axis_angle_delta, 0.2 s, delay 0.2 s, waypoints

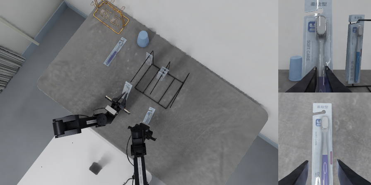R 300 -100 80, 48 8 -87, 18 -98 1, 36. L 391 101 196, 98 1 18, 1 -100 0, 9. Camera 365 -20 1214, 8 6 -100, 59 -81 -1

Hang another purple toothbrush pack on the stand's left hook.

right position: 1.7 -0.1 -6.1; rotation: 0.35 0.28 -0.89 1.1; gripper: 3.6
left position: 1.9 0.1 -0.3; rotation: 0.54 0.37 0.75 1.6; gripper: 0.0
